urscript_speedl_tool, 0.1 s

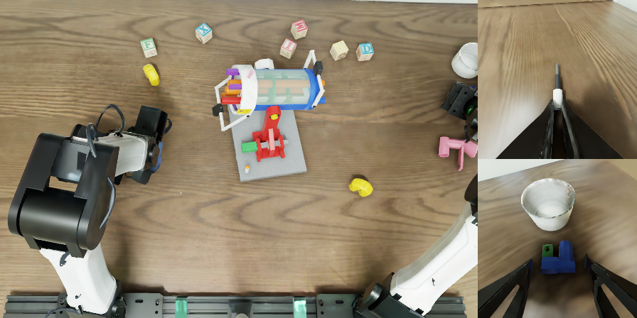R 576 834 440, 27 69 67, 93 1 -38, 73. L -297 842 283, -79 57 21, 26 0 97, 13. Camera 856, 3 95 32, 100 -4 0

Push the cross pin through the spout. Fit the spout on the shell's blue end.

speedl(in_tool([0.000, 0.000, 0.000, 0.00, 0.00, 0.00]), a=5) # right
rq_move(68) # right
speedl(in_tool([0.000, 0.000, 0.000, 0.00, 0.00, 0.00]), a=5) # left
rq_move(255) # left
